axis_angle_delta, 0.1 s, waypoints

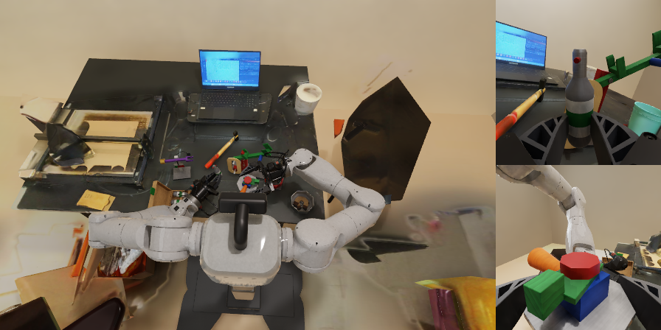R 292 -1 261, -41 91 -9, 91 41 0, 84. L 397 141 137, 84 -54 -4, -51 -81 28, 26. Camera -198 -22 1261, 50 2 -86, 5 -100 1

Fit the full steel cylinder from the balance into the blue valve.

right position: 0.0 0.0 0.0; gripper: 4.3
left position: -3.2 -2.9 1.1; rotation: 0.19 -0.20 -0.96 22.4; gripper: 0.0
